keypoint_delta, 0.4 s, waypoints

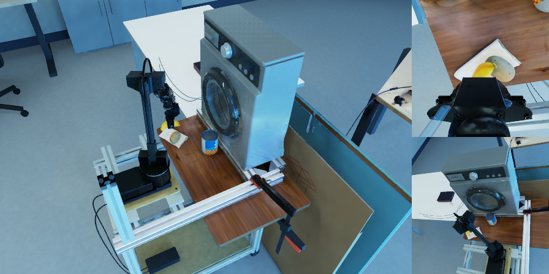R -154 855 958, -2 100 9, 22 9 -97, 27. Camera 934, -1 70 72, 100 1 0

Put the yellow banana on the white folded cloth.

R479524530504503465495497518
